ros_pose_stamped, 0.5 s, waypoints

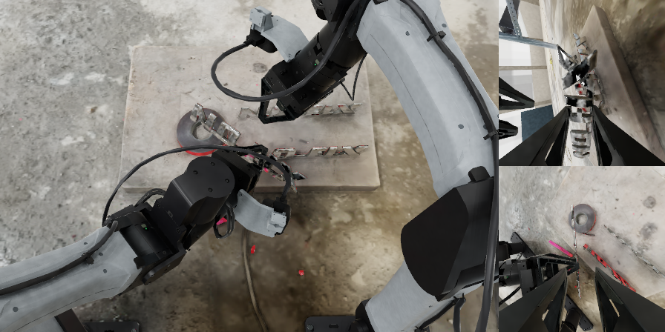R 308 -74 162, -6 41 -91, 66 -67 -35, 40. L 259 -52 85, 67 -59 -44, -39 21 -89, 36. Camera 2 2 700, 37 -6 -93, -2 -100 6
right_pose: {position: {x: 0.3077, y: -0.0736, z: 0.1617}, orientation: {x: -0.913, y: -0.348, z: -0.047, w: 0.209}}
right_gripper: {position: 0.0404}
left_pose: {position: {x: 0.2593, y: -0.0524, z: 0.0852}, orientation: {x: -0.388, y: 0.754, z: -0.494, w: 0.194}}
left_gripper: {position: 0.0357}

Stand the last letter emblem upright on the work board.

right_pose: {position: {x: 0.3077, y: -0.0737, z: 0.1617}, orientation: {x: -0.912, y: -0.349, z: -0.047, w: 0.209}}
right_gripper: {position: 0.0401}
left_pose: {position: {x: 0.2462, y: -0.0889, z: 0.0994}, orientation: {x: -0.315, y: 0.764, z: -0.518, w: 0.221}}
left_gripper: {position: 0.0235}
